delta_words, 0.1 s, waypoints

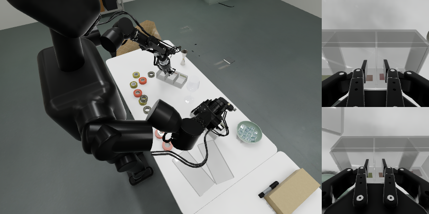R 297 805 440, 27 94 21, -60 -1 80, 30. L 50 801 851, 18 94 30, -85 0 52, 30. Camera 846, 0 82 57, 100 0 0

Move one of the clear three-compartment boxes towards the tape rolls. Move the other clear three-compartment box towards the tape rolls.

R right 2 away 2 tipaway 0 close 30 L down 2 tipaway 0 close 30
